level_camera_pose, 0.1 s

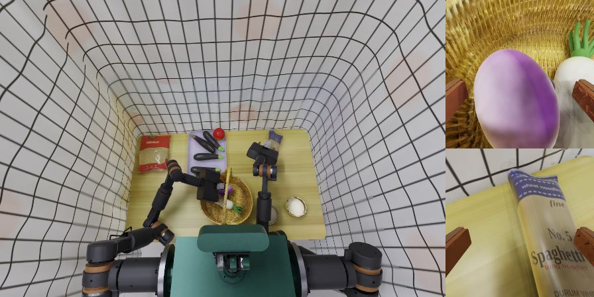R 222 1071 492, 32 65 69, 90 1 -43, 72. L 0 1078 259, 70 71 -5, -7 0 -100, 72. Camera 1155, -1 91 41, 100 1 0
R556768373532565569590501457072 L500769315570571495493500400072

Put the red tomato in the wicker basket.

R555768373532564569590501457072 L500769315571571495493500400072
